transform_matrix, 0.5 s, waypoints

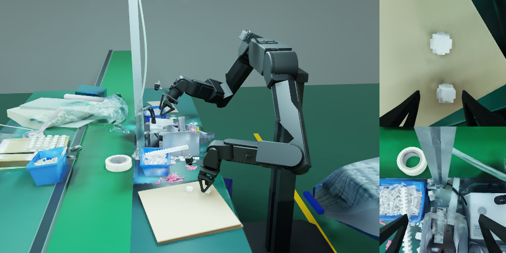R 447 -231 226, 59 1 -80, 0 -100 -1, 99. L 295 239 50, 20 -8 -98, -39 -92 -1, 58. Camera 527 1781 877, -10 -93 -34, -99 11 0
right matrix: 0.804 0.001 0.594 0.447 -0.004 -1.000 0.007 -0.231 0.594 -0.008 -0.804 0.226; gripper: 0.099
left matrix: 0.898 -0.391 0.202 0.295 -0.383 -0.920 -0.081 0.239 0.218 -0.005 -0.976 0.050; gripper: 0.058

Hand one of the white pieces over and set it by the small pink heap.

left matrix: 0.902 -0.391 0.185 0.288 -0.382 -0.920 -0.083 0.232 0.203 0.004 -0.979 0.032
